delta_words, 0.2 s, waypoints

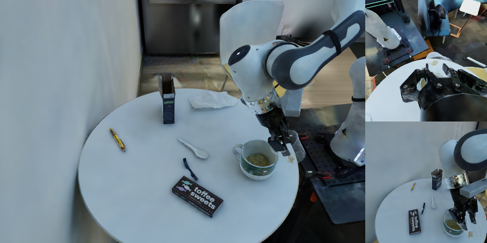R 327 773 694, 52 83 -18, -33 0 -94, 51. Camera 922, 1 69 72, 100 -1 0

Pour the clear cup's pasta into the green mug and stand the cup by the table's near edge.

R right 6 up 6 tipleft 1 open 1
